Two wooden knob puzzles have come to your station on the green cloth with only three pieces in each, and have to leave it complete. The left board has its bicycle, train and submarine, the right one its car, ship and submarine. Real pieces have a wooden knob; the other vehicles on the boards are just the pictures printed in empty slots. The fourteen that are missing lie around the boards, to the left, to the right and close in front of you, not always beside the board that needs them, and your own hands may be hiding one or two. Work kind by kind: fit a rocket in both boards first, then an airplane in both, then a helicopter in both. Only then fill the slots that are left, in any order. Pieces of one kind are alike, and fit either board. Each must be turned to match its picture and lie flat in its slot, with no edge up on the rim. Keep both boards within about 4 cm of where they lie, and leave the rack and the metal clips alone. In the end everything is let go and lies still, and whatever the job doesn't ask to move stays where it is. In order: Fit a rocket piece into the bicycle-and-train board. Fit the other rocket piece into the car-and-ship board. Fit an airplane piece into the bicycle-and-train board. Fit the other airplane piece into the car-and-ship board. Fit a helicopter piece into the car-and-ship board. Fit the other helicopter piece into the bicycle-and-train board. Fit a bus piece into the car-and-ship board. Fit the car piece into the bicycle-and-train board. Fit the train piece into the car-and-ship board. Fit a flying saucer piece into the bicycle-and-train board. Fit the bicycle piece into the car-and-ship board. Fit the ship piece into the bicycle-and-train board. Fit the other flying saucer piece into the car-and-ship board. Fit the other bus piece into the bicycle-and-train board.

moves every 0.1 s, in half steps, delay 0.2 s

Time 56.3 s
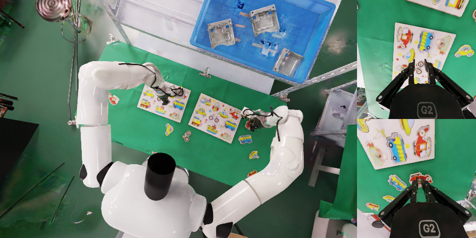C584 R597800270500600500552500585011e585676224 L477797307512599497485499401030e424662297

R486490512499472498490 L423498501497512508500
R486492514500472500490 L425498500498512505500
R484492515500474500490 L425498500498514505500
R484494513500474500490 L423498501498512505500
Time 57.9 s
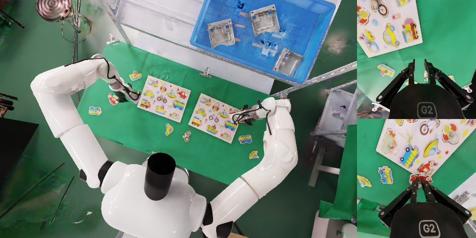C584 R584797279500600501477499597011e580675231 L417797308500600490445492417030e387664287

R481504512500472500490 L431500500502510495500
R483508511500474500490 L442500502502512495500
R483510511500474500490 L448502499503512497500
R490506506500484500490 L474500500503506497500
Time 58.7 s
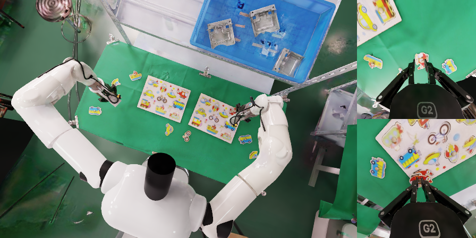C584 R579799282500600501446499584011e577676234 L396798309504600493431497427030e372666277

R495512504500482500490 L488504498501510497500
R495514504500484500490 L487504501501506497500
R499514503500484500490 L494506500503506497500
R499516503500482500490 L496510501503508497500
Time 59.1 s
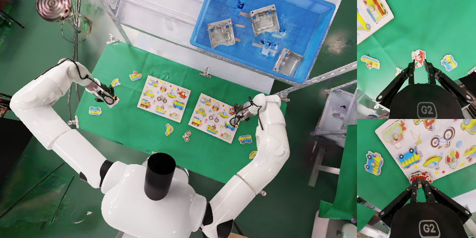C584 R577801283500600501436499577011e576678235 L392799308504600493427498432030e370667275

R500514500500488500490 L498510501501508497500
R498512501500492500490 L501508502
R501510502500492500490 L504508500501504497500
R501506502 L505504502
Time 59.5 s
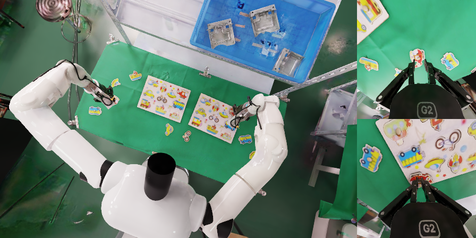C584 R577804283500600501429499570011e575680236 L391800308505600493424499435030e369668274

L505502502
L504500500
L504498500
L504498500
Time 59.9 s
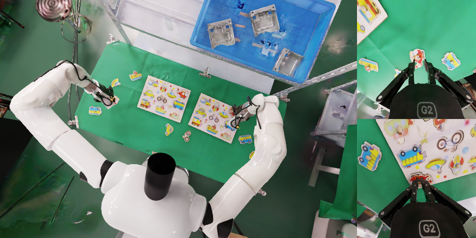C584 R577805283499600501427499568011e575681236 L391801308505600494423500436030e369669274

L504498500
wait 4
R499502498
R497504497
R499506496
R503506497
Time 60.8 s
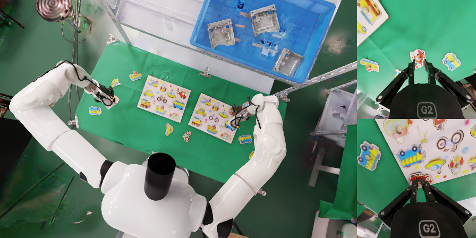C584 R577805284499600501427499568011e575681236 L391801308506600494423500436030e369669274

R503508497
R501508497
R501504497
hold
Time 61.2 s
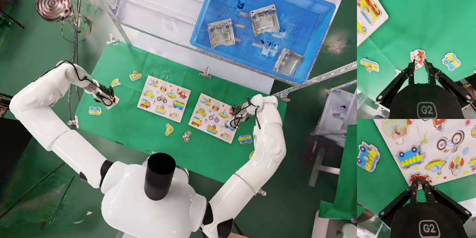C584 R577806283499600501427499568011e575681236 L391801308506600494423500436030e369669274

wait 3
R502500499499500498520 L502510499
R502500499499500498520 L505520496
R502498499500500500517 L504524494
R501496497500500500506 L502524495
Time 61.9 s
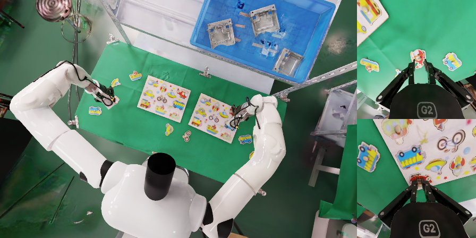C584 R577806283500600501427499568019e575681236 L392802308506600494423501436030e369669274

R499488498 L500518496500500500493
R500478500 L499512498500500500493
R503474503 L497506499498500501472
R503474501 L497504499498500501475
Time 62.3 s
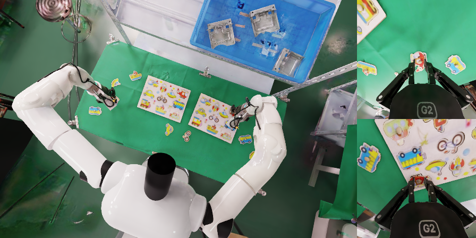C584 R577806283500600501427499568030e575681236 L392806308506600494423501436027e370670275

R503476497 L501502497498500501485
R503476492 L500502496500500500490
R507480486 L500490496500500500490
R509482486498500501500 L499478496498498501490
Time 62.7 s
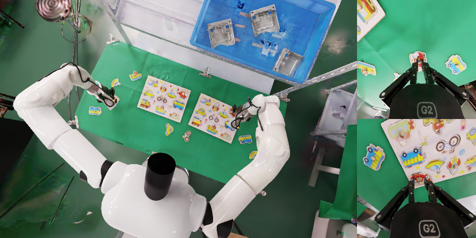C584 R577801282500600501426499568030e577678235 L392807308506600494423501436010e370671275

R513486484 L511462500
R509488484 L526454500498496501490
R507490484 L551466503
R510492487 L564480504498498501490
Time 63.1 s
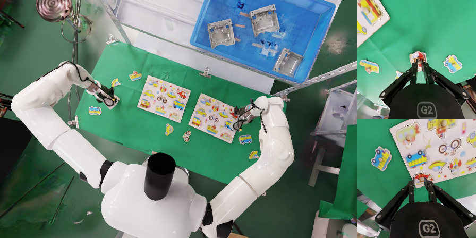C584 R579799279500600500426500568030e579676232 L394801308506600493424500435011e370669275

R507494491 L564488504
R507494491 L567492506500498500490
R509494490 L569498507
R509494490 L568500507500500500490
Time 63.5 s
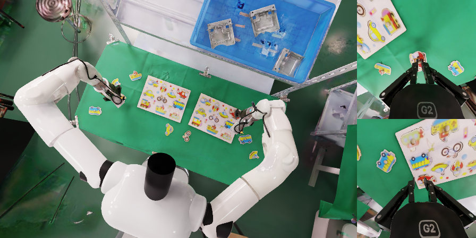C584 R580798275499600500426500568030e582675229 L406797308506600493426500433011e375666279

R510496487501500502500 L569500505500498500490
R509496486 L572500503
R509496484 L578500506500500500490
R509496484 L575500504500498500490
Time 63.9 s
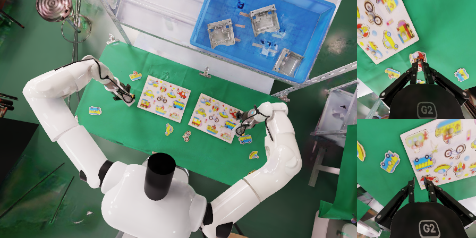C584 R581798272499600500426500567030e584674226 L419797310506600493428500431011e383665285

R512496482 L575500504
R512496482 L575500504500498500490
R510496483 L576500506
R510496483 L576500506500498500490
